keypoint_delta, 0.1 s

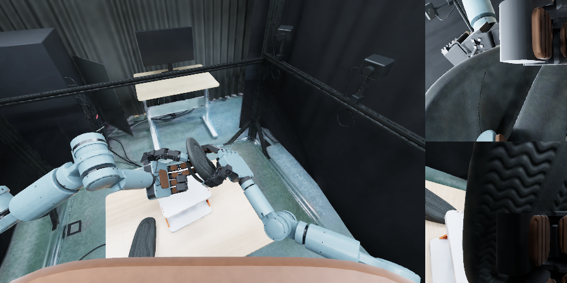R -32 517 398, -74 66 -14, 15 -5 -99, 95, tips -68 -57 117, -106 -173 114, -76 -174 114, -14 -82 62, 5 -92 53. L -77 459 395, 93 -33 18, 29 93 21, 42, tips -67 74 106, -74 121 110, -57 146 113, -12 83 62, 8 92 53. Base. Camera 978, 0 68 73, 100 1 0

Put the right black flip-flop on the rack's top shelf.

R500499500508497450493503552t499500500i500500500m500500500l500500500 L500499500489460492513538509t500501499i503492496m503492499r500500499l500500500 B500500500
